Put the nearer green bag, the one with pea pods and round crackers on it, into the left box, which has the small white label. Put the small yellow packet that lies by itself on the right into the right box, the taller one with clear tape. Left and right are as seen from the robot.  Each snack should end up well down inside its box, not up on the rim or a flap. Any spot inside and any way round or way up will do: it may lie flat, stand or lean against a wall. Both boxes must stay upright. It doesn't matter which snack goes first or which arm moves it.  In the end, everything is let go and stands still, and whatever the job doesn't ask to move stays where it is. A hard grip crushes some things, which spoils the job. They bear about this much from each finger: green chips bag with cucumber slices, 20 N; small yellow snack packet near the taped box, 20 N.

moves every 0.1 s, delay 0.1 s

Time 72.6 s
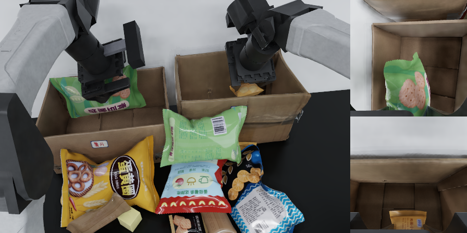C547 R540623384497582557599497510046 L455613377522591535517532407063

R495543517498500504500 L503543505493502499500
R495541518499500504500 L503543505493502499500
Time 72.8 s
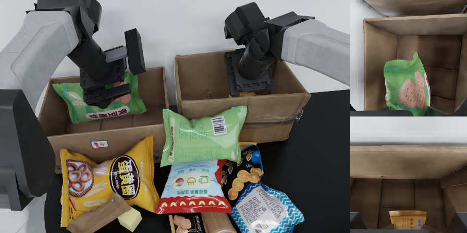C547 R541629384497584554599496511046 L454617378521592533516530406063

R496539517500500504500 L503543503493502499500
R497538515499500504500 L502543502493502499500
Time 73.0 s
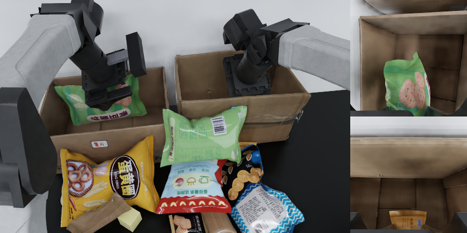C547 R540633384497585553599497511046 L454620378521592532516528406063

R497533515499500504500 L502540501493502499500
R496528516500501504500 L502536501494502499500
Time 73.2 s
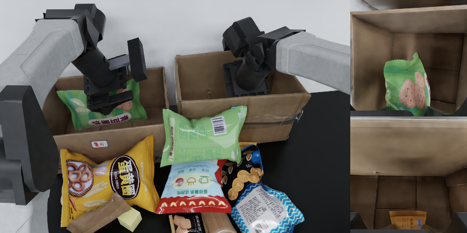C547 R541638384498586552599496511046 L454624378521593529516526405063

R497522515501501504500 L502531501495502499500
R497518514501500504500 L503527500495502499500
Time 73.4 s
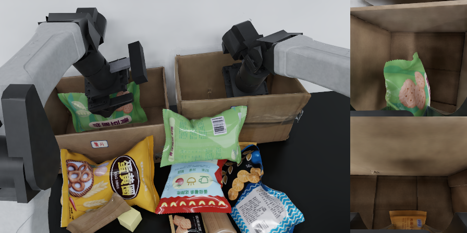C547 R540640384497586551599497510046 L454626378521594528516525405063

R497516513501500504528 L503524500495502499514
R497514513501500504528 L503523500496502499512
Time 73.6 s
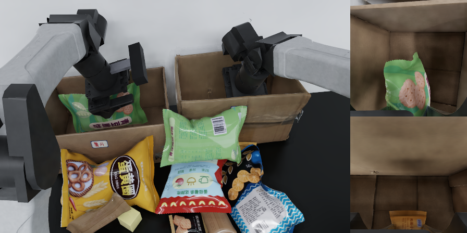C547 R540640384497586551599497510050 L454627378521594528516525405064

R498514513501500503519 L503522500496502499509
R498515512501500503500 L503522500496502499500
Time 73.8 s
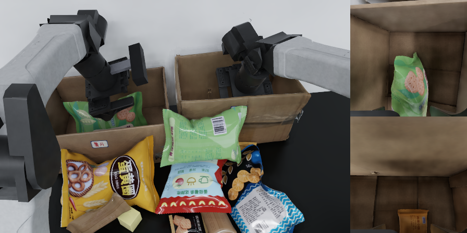C547 R540640385497586552599497510075 L454627378521594528516525404075

R499513511 L503520498496502499500
R499509507 L502516497496502499500
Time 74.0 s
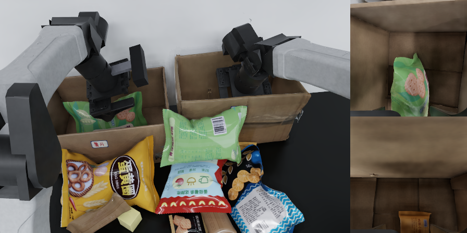C547 R540642386496585552599499510075 L454629379522594527516524404075

R498503504 L501507498
R501491495499499499500 L499495489496501500500
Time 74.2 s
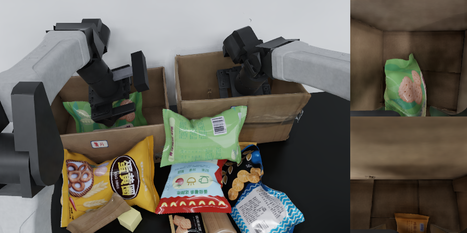C547 R540644388495585552600500510075 L455633378522595524515521403075

R505483488496499497500 L496488477492501501500
R505465488498500497500 L493473479495500501500
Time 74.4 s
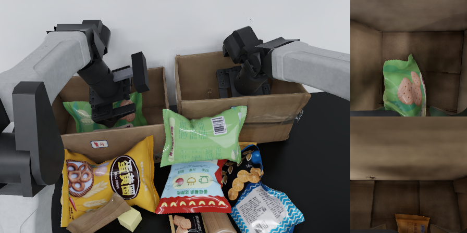C547 R540644388495585552600500510075 L455633378523595523514520403075

R504445489501500498500 L491459483498499500500
R502428492506500499500 L491449488504498500500
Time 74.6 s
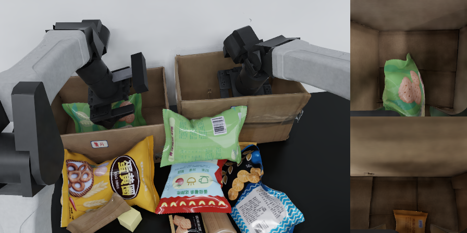C547 R541643386496587549600499510075 L454632376522595520513517402075

R503418491508500500500 L492442494509498500500
R505429490507500500500 L496452494508499500500
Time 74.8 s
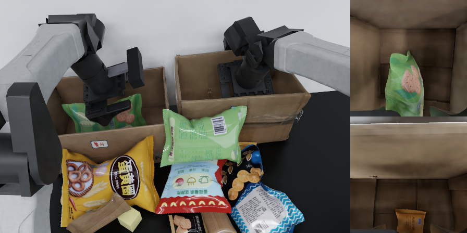C547 R541638387496586550600499510075 L453628375522595521515518403075

R506423485508500499500 L498448488510499500500
R507420481509500498500 L499445483511498500500
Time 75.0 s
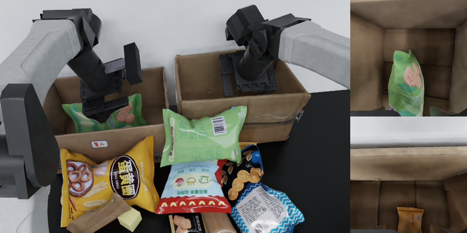C547 R541630386495585552600500510075 L452625375522595523515520403075

R504408482513500499500 L500433474514498500500
R503421485512500500500 L500443478512498500500
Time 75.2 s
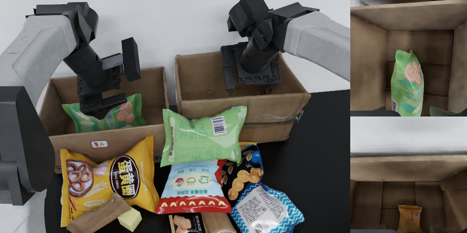C547 R541624385495584554600500510075 L452620374523594526515523404075

R501412488516501502500 L501439476513499501500
R505433488512501500500 L502457482509498501500
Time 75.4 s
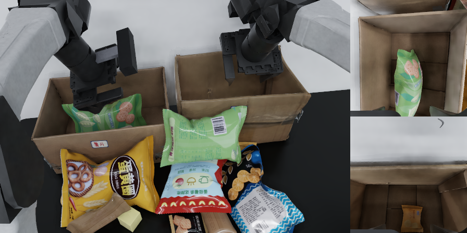C547 R539614385492581558599501511075 L452611371523592533515530406075

R507450489509502499500 L501473485505498501500
R509464487505502498500 L500483488503498501500
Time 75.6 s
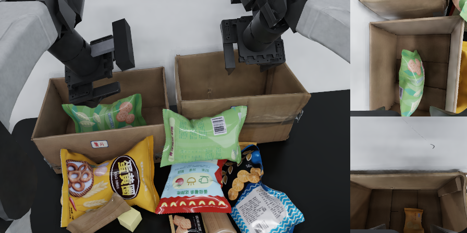C547 R539608386491578562599503511075 L452606370523590537515534407075

R509471487504501497500 L500488490
R508471488504501497500 L500487491
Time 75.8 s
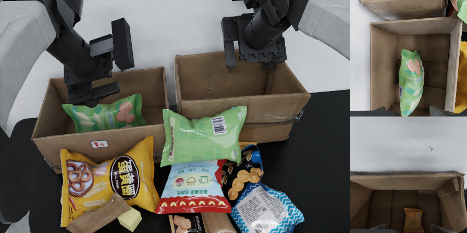C547 R539607385491577563599502511075 L452606369523590537515534407075

R507470489505501498500 L500484492503498501500
R506471491505501499500 L500484493503498501500
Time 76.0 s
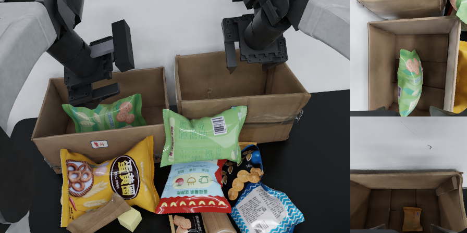C547 R540606384493578562599501510075 L452606369523590537515534407075

R504475494505501500500 L500488494
R503484498503501500500 L501494496
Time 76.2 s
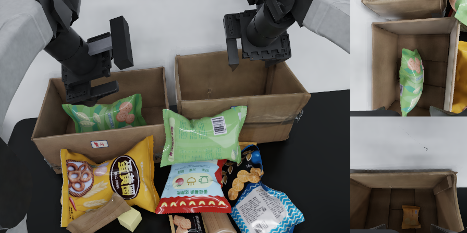C547 R540602383493576564599500510075 L452603368522589539516536408075

R501497500 L501501497
R500508501 L501504498
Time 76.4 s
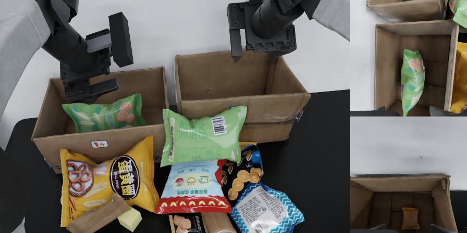C547 R541597383493573567600501509075 L452601367522589541516538409075

R500513500497499499500 L500504499
R499512501 L500504499
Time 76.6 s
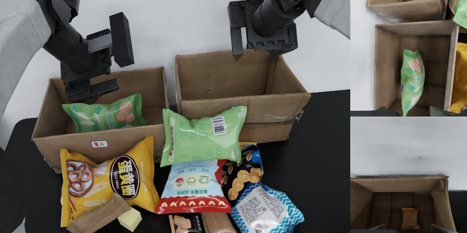C547 R541596382493574567600501509075 L452601367522589540516537409075

R498512501 L500504499
R498510502 L500503500
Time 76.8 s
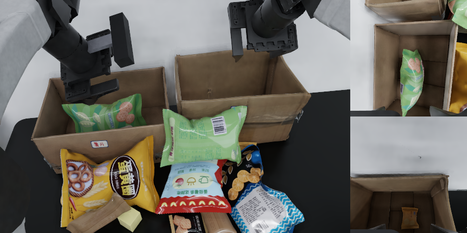C547 R541597382493574567600500509075 L452602367522589540517537409075

R498509502 L500503501
R498506503 L500503501
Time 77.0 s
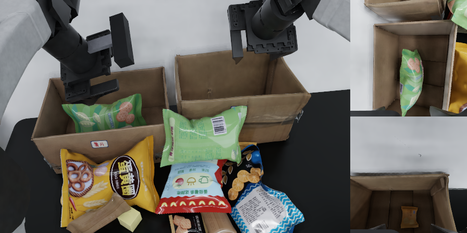C547 R541598382494575566600500509075 L452602367522589540517537408075

R498505503 L500502501
R497502503 L500502501
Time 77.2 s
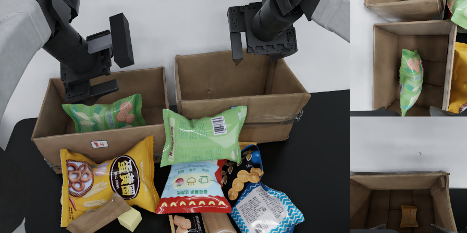C547 R541599382494575566600500509075 L452602367522589539517536408075

R498501503 L500502501
R499501503 L500502502
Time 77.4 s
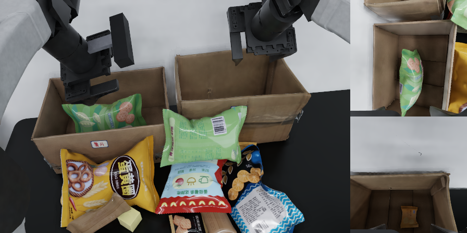C547 R541599382494575566600500509075 L452602367522589539517536408075

R499502501 L500502502
L500502501
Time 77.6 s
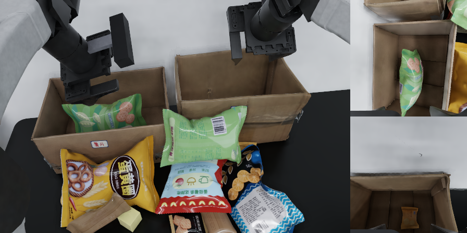C547 R541599382494575566600500509075 L452602367522589539517536408075

L500502501
L500502501
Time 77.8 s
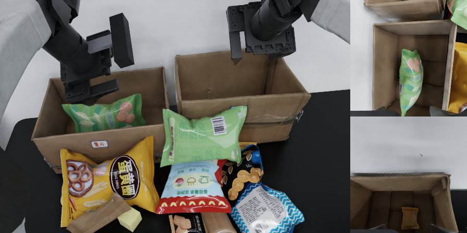C547 R541599382493574567600500509075 L452602367522589539517536408075

L500502501
hold
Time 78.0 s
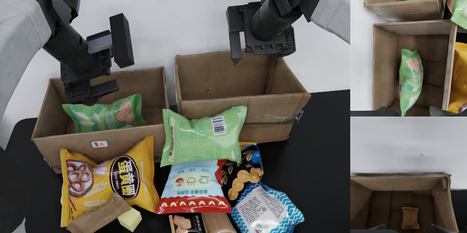C547 R541599382493574566600500510075 L452602367522589539517536408075

hold
hold
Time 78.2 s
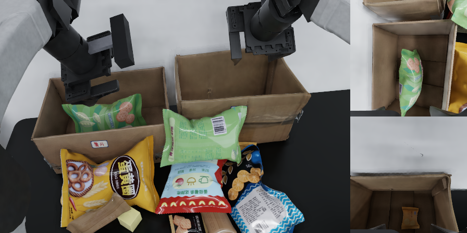C547 R541599382493575566600500510075 L452602367522590539517536408075

hold
hold
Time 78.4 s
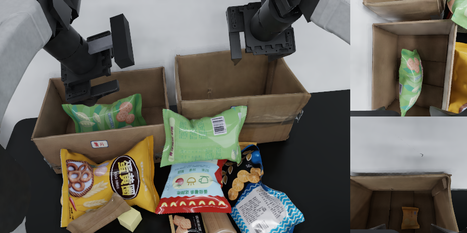C547 R541599382493575566600500510075 L452602367522590539517536408075

hold
hold
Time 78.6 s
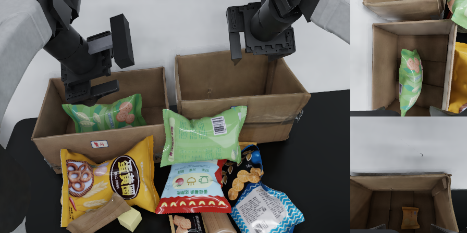C547 R541599382493575566600500510075 L452602367522590539517536408075

hold
hold
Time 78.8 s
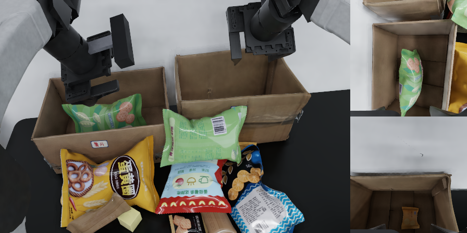C547 R541599382493575566600500510075 L452602367522590539517536408075

hold
hold
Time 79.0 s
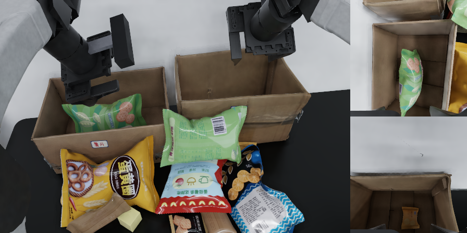C547 R541599382493575566600500510075 L452602367522590539517536408075

hold
hold
